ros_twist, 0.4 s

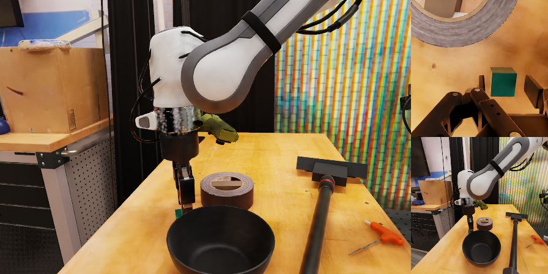R 612 90 37, -3 1 -100, -47 88 2, 52. Camera 431 545 335, 26 -92 -29, -96 -26 -4

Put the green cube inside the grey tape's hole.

twist: {linear: {x: -0.001, y: 0.000, z: -0.001}, angular: {x: 0.01, y: 0.00, z: 0.01}}
gripper: {position: 0.051}
